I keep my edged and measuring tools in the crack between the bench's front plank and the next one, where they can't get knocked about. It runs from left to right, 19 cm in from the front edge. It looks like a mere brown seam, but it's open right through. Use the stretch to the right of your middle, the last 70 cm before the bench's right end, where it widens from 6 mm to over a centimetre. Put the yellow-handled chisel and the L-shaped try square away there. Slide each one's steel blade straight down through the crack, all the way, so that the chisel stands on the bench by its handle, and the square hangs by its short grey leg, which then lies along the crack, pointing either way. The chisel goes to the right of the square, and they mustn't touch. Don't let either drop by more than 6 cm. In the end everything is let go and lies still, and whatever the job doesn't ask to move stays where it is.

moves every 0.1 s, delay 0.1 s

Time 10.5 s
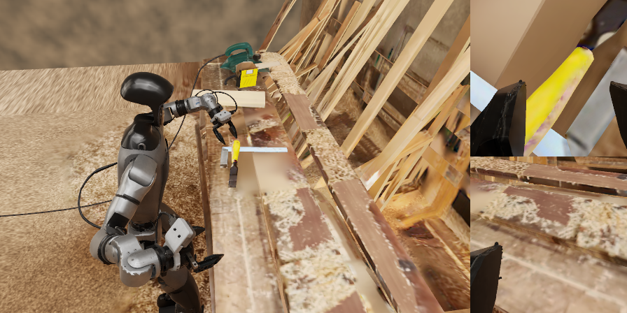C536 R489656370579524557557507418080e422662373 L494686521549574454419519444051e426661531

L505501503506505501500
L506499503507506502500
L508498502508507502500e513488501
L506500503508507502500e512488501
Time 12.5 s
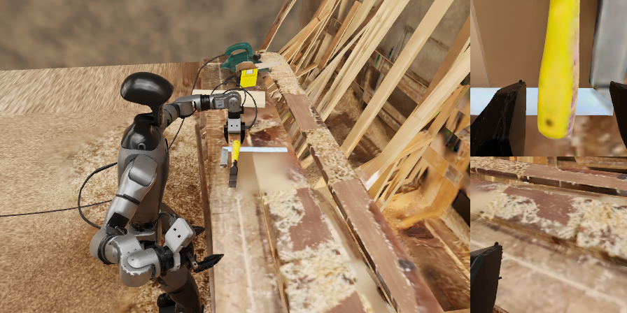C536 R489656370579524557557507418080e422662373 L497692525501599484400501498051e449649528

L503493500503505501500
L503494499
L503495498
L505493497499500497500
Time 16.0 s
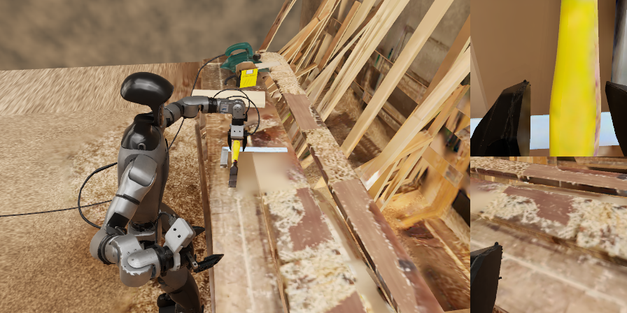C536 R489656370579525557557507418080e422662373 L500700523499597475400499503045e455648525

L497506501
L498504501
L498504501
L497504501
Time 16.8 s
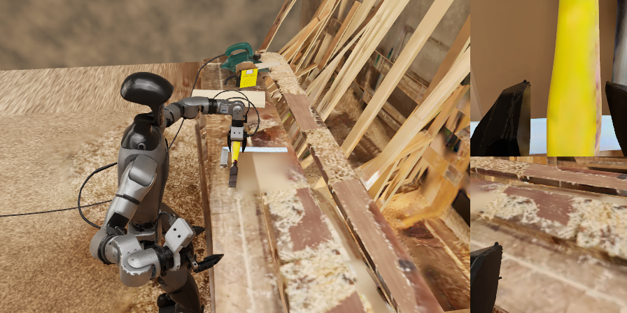C536 R489656370579525557557507418080e422662373 L500701524498597475400498502045e455649525

hold
L499500500499500500460
L500500500499500500460
L500500500499500500470
L500500501500500500470
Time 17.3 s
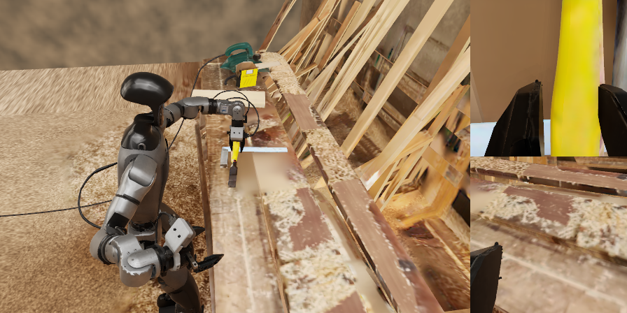C536 R489656370579525557557507418080e422662373 L500701523498597474400499503031e455649525

L500500501500500500470
L500494500
L500488499
L501483498
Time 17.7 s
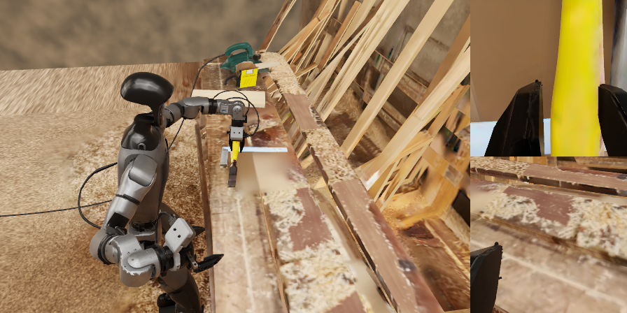C536 R489656370579525557557507418080e422662373 L499701524497597474400498502031e455649525

L503481497
L504482494
L504482491
L504481489
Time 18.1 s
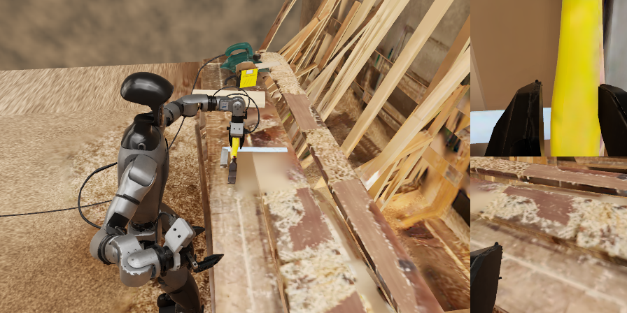C536 R489656370579525557557507418080e422662373 L499696523497597475400497502031e455647525

L504482490
L503488493
L503493496e500492499
L503495497e500493499
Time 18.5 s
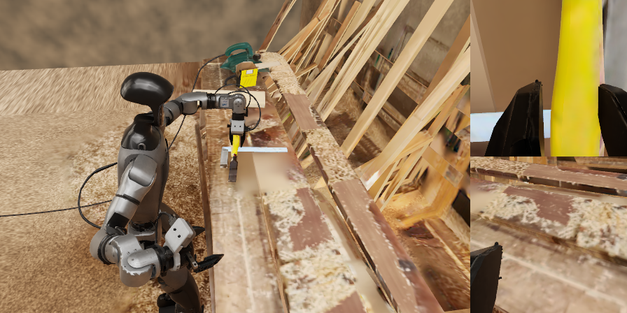C536 R489656370579525557557507418080e422662373 L500692521497597475400497502031e454645526

L502496499
hold
L502497499
L502497499
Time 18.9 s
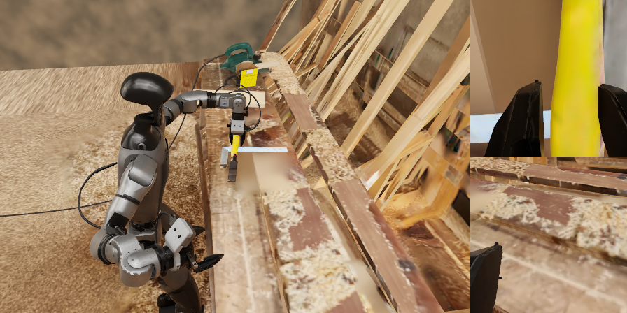C536 R489656370579525557557507418080e422662373 L500692521496597475400497502031e455643525

L502497499
L501498499
hold
hold
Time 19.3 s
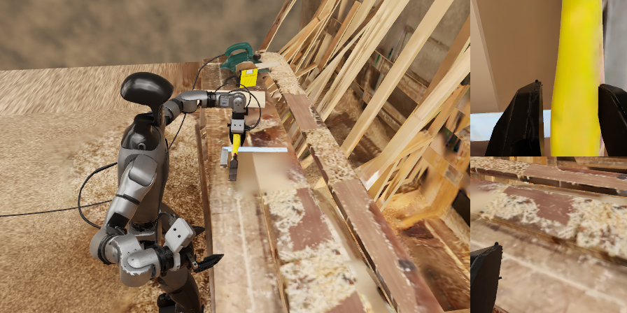C536 R489656370579525557557507418080e422662373 L500691521498597474400498502031e455643525

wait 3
L503500497499500500490e502500499
L510499487497499498490e506501496
L520498473493498496490e511501492
L529496458490497494490e517501487
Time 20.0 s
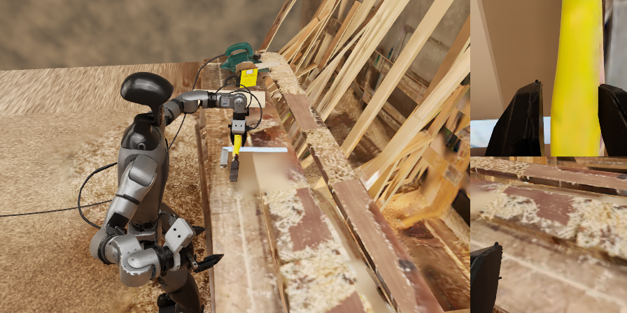C536 R489656370579525557557507418080e422662373 L502691518499596472400500502031e456643524

L536493443487497493490e522501482
L538491433485495493490e525500476
L538488424483494494490e526499471
L534486417483493496490e526497465
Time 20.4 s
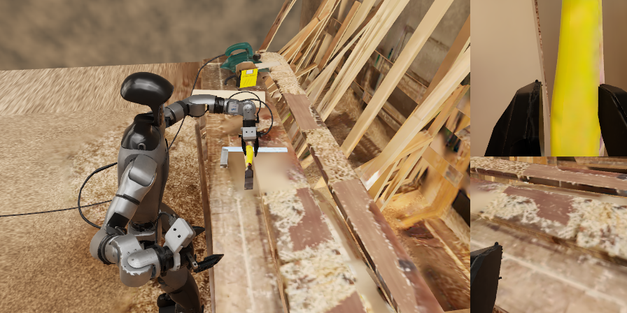C536 R489656370579525557557507418080e422662373 L515689496508590457400509500031e464644517

L528487411485492498490e525496460
L519488410487492501490e522495456
L508491410490492503490e518494452
L498495414494492505490e513493450
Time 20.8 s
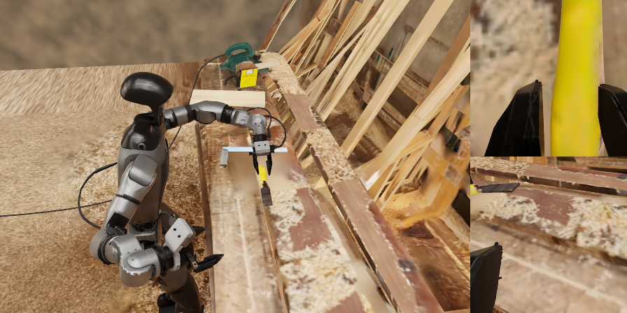C536 R489656370579525557557507418080e422662373 L524685462513581443401510492031e473642503

L487500419498492506490e507493449
L477507427503493507490e502493449
L470512438507494507490e497494451
L465516450510495506490e493495454
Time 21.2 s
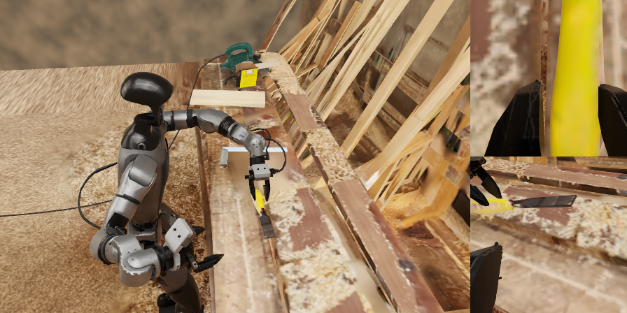C536 R489656370579525557557507418080e422662373 L518685431510581442401503487031e476640484

L463518462512496505490e490497459
L463519472513497504490e488498464
L466519481513498503490e488500469
L473517490512498501490e489500476
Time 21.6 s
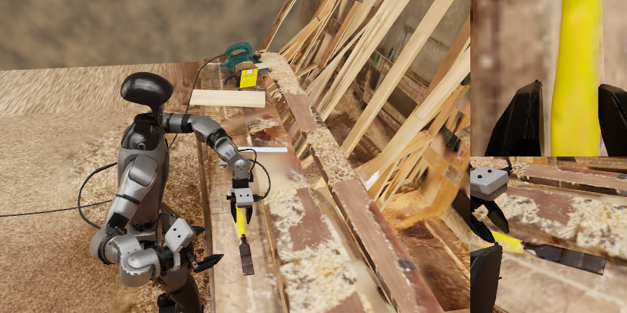C536 R489656370579525557557507418080e422662373 L503691415504589454401498486031e473639469

L481513496510498500490e491501483
L490509499507498500490e494501489
L498505501503498499490e497501495
L503501501
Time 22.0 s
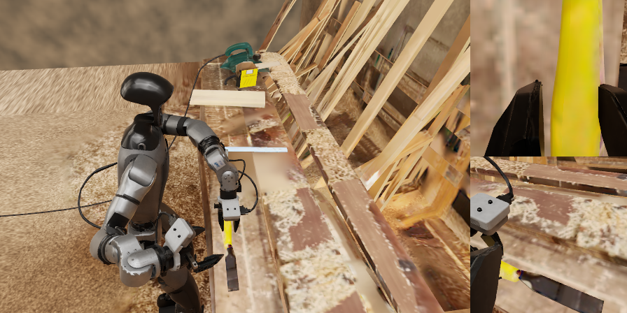C536 R489656370579525557557507418080e422662373 L495695412502593464401497486031e470639463

L504501503
L504501502
L504501502
L504500501
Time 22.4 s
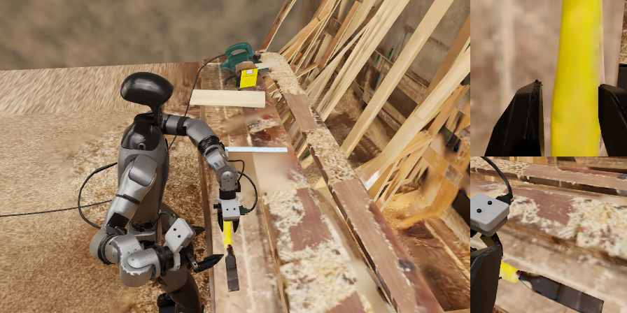C536 R489656370579525557557507418080e422662373 L495696412503593464401497485031e470639463

L504500501
L503500501
hold
hold
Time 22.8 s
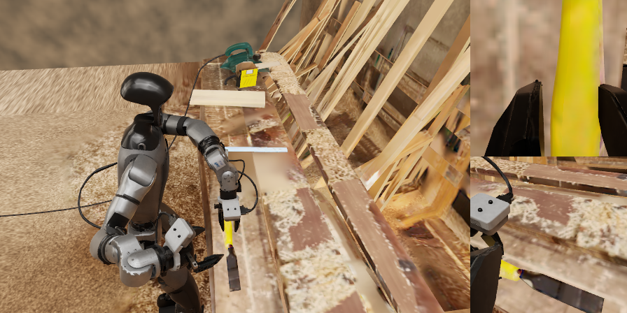C536 R489656370579525557557507418080e422662373 L495696413504593464401498485031e470639463

hold
L501503500
L502506500
L501508501
L500507500
L500506500
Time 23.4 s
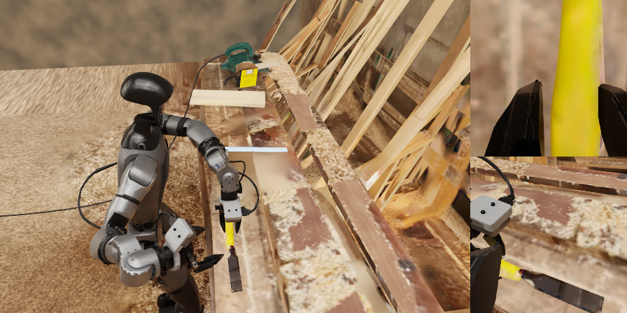C536 R489656370579525557557507418080e422662373 L496697413504593464401498484031e470640462

L501506500
L500506500
L500506500
L500506500
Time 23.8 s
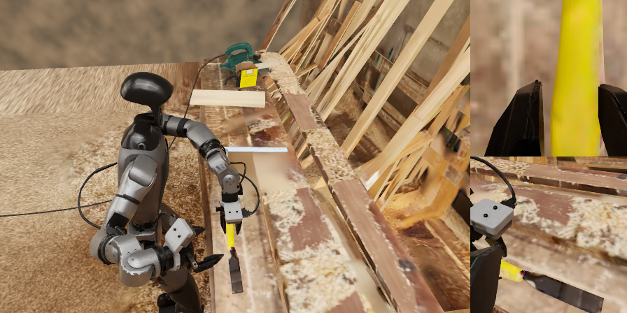C536 R489656370579525557557507418080e422662373 L497699413505593464401499484031e470641462

L500506500
L499505500
L499505500
L499506500
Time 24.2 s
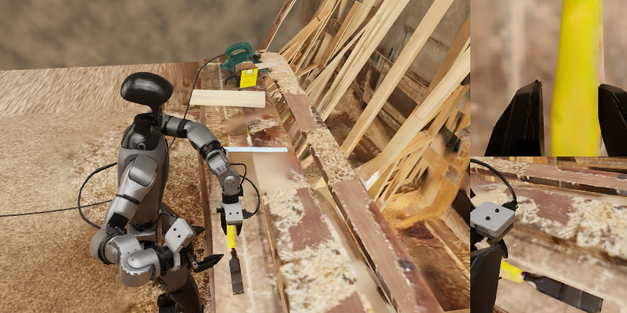C536 R489656370579525557557507418080e422662373 L497700413505593464401499484031e470642462

L499506500
L498506499
L498505499
L498504499
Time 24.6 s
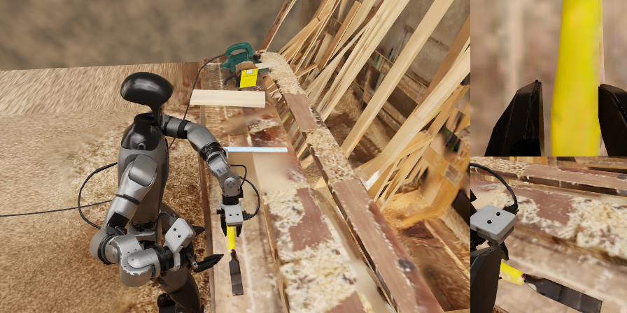C536 R489656370579525557557507418080e422662373 L497702413504593464401498484031e470643462

L499503500
L498503500
L498503500
L498502500
L498502500
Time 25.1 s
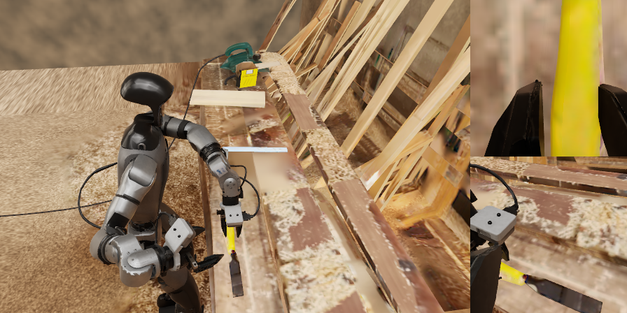C536 R489656370579525557557507418080e422662373 L497702413504593464401499484031e470643462

L498502500
L498502500
L498501500
L498501500
L498501500
L498501500
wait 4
R505503501499500501500 L499501500501501501522
R511505502498499502500 L499501500501501501522
R514507503498498502500 L501500501500500500518
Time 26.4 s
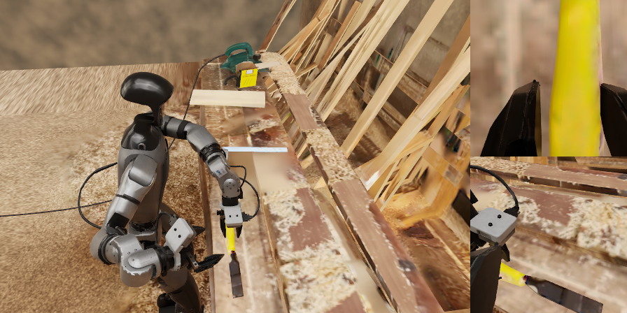C536 R490656371578525557557507418080e423662373 L496703413503593464401497485041e470643462

R514508503498499502500 L507497502
R514509502498499503500e502491496 L503494501499499499506
R514508503497498503500e503489495 L500491500500500500505
R515506505498497502500 L499489501
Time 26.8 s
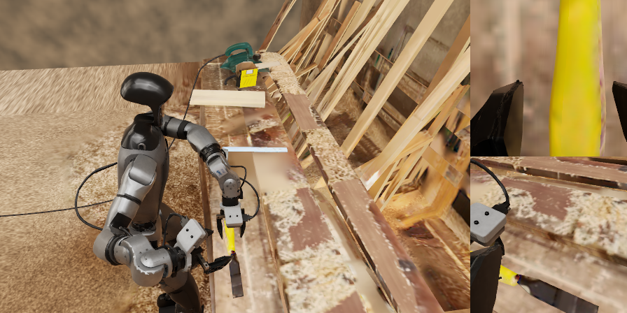C536 R495660371577530557558506419080e425661372 L497703413504593465401498485055e470643462

R515506505 L500488501
R515506505499498502500 L499488501
R515507504498498502500 L499488502
R515507504497498503500 L499488502
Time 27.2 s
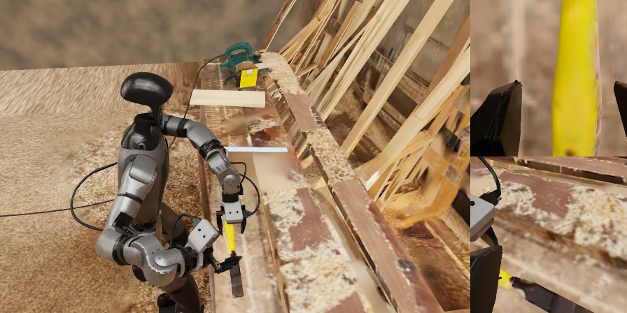C536 R500662373574533559560506420080e428659371 L497699414505594465401499485056e470641462

R513507502498499502500 L498490501
R513507503497499502500 L499490500499500500506
R513507503497499502500e508492497 L500489501499500500506
R514507504497498503500e510491497 L500488501
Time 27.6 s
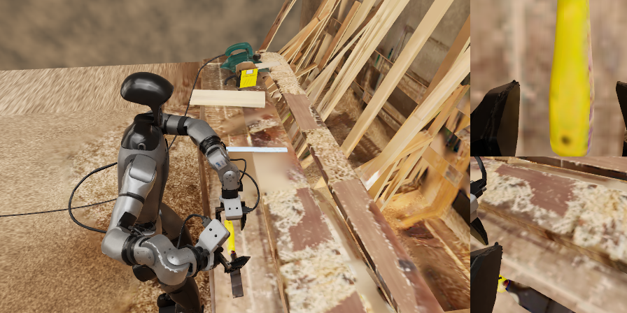C536 R504665374572537559561506421080e432658370 L497696415504594465401499485060e471639464

R515505505498498503500 L500488502
R515505506498498502500 L499488502
R515506505498498502500 L499487501
R515507505498498502500 L499487501
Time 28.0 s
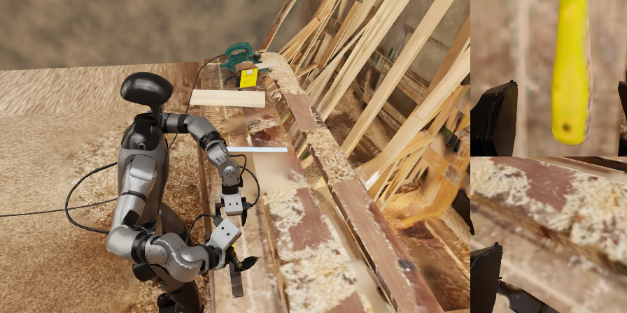C536 R509667376569542559563505422080e436655369 L497693415505594465401499485061e471636465

R513506503497499502500 L500489501
R512506503497499503500 L500493501
R513506503496499503500 L500496500
R515506504496498503500 L500496500
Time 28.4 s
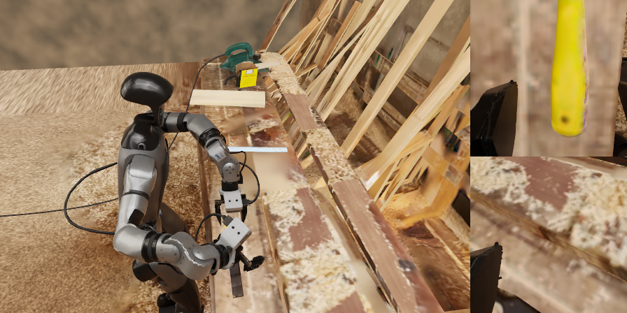C536 R513670378566546559564505424080e440654370 L497690416505594465401499485061e471635465

R515507504496498503500 L500496499
R515507504496499503500 L500497499
R514508504496499503500 L501498500
R514507504495499503500
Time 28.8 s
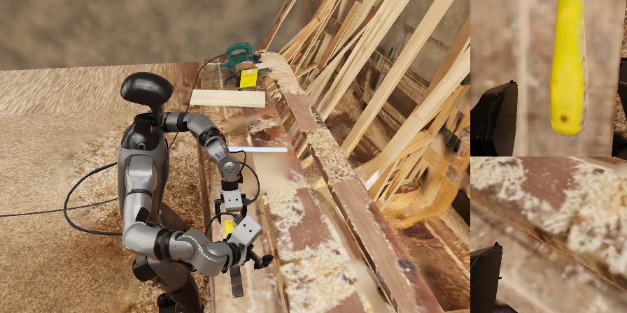C536 R519672380563551559566505425080e446653370 L497690416505594465401499485061e471634465

R512506502496499503500
R512506502496499504500
R513506503496499504500
R513506503495499504500
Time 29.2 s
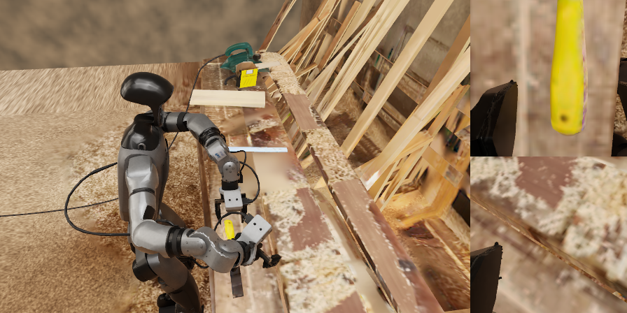C536 R523675382560556557567504426080e451652371 L497690416504594465401499485061e471634465

R511507503495499504500
R510506503496499503500
R509505503496499503500
R509504502497499503500
